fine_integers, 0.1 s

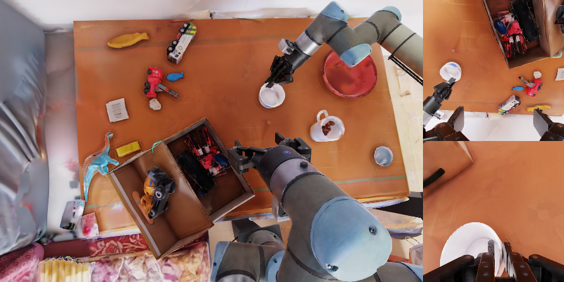R 610 238 54, -36 53 -77, 91 0 -42, 14. L 374 446 430, 48 0 -88, 2 100 1, 88. Camera 335 601 964, 10 -11 -99, -19 -98 9
61012,23829,5382,-18379,-16208,-1153,1429,37448,44577,43037,252,26394,134,8758

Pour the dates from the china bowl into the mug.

61003,23824,5093,-18379,-16207,-1151,3273,37448,44577,43037,252,26394,134,8760
